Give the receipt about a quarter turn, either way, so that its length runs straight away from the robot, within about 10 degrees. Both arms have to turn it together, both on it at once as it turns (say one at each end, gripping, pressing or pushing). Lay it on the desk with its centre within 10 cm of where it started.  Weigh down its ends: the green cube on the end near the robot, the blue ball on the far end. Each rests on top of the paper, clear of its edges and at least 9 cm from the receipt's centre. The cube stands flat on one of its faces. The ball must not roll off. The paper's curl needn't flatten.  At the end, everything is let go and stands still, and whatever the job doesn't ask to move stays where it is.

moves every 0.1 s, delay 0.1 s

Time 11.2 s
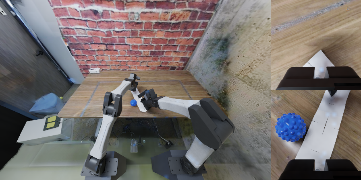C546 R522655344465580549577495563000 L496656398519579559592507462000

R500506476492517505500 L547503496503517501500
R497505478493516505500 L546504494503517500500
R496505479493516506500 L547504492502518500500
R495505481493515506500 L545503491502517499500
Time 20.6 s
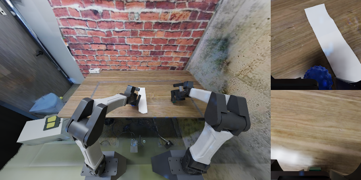C546 R595654364490581557598500518059 L495651355526576559592500461074

R499504496
R499503497
R499502498
hold
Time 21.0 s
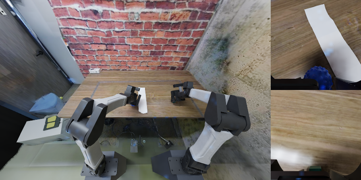C546 R595655363490582556598500517059 L495651355526576560592500461074

hold
hold
R500500500500500500460 L500500500500500500473
R500500500500500500460 L500500500500500500473
R500500500500500500472 L500500500500500500487
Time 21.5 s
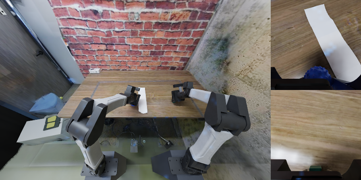C546 R595655363490582556598500517034 L495651355526576560592500460057

R500500499500500500493 L500500500500500500495
R500500500500500500494 L500500500500500500494
R500500500500500500494 L500500500500500500494
R500500500500500500504 L500500500500500500504
R500492501502500500500 L500492500502500499500
R500484502504500500500 L500484501504500499500
R501471503507500499500 L501471502506500497500
R501458505510500498500 L501458503509500496500
R501452507511500498500 L502452503511500496500
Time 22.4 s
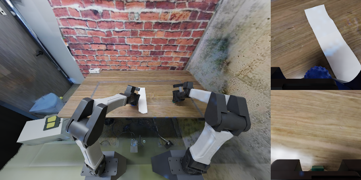C546 R595654363490582557598500517023 L496650355526575560592500460053

R501451508512500498500 L501452503511500496500
R501463506509500499500 L501466501507500497500
R501473504507500499500 L501477500505500498500
R501478504505500500500 L500483499503500498500
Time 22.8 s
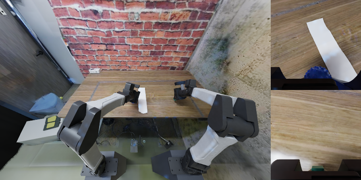C546 R595647364491578562598497517023 L496641357528570565592500460053

R500479504505500500500 L500484498503500499500
R500478504505500500500 L500484498503500499500
R501478504505500500500 L500484499503500499500
R501480504505499499500 L500486498
R501484504504499500500 L500491499
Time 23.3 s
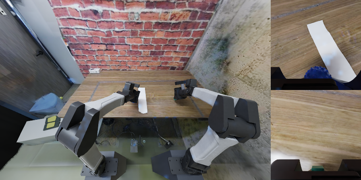C546 R595644364492577563599497517023 L496638357529569567592500460053

R500491504 L500497499
R500495503
R501496504
R501497503
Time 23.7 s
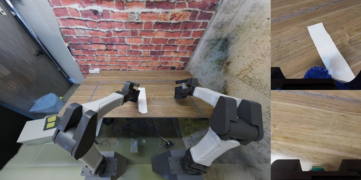C546 R594642364491576565598497517023 L496637356529568567592500460053

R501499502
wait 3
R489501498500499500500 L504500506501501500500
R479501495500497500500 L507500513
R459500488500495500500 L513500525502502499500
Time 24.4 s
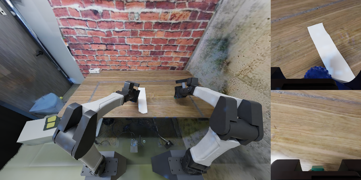C546 R594641365490575565598497518023 L496635357530567568592500460053

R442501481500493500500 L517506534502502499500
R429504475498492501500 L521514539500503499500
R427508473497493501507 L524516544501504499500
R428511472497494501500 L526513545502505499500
